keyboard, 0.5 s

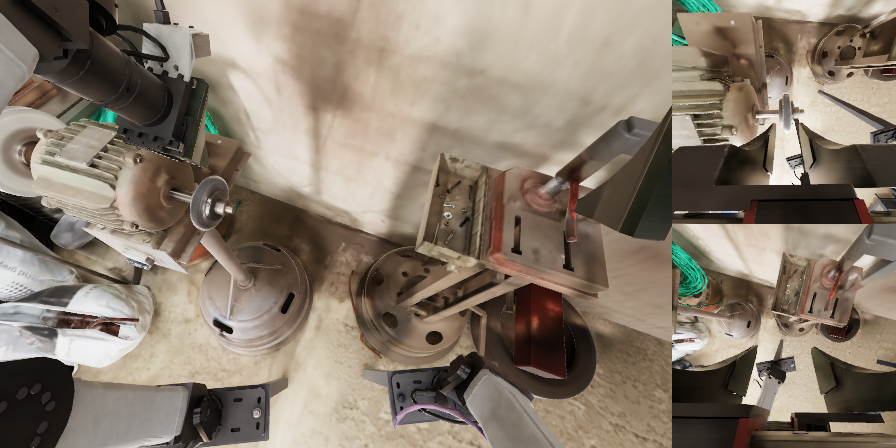R 287 197 127, 8 71 70, 99 1 -12, 87. L -206 313 279, 13 89 44, 96 0 -28, 36. Camera 1552, 3 88 47, 100 -4 0

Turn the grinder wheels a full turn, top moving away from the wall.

L> d9 f46 w32 k2 j1 x31
